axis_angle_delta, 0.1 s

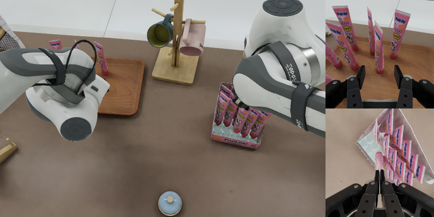R 506 -169 179, 7 -3 -100, 75 -66 7, 4. L 607 334 97, 83 25 -50, 29 -96 -1, 57. Camera 2 2 851, 57 7 -82, 12 -99 -1

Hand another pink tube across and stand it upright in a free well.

right position: 0.8 0.2 -0.5; rotation: 0.68 0.70 0.20 1.1; gripper: 0.0
left position: 0.8 0.2 -1.1; rotation: -0.46 -0.48 0.75 0.6; gripper: 5.8
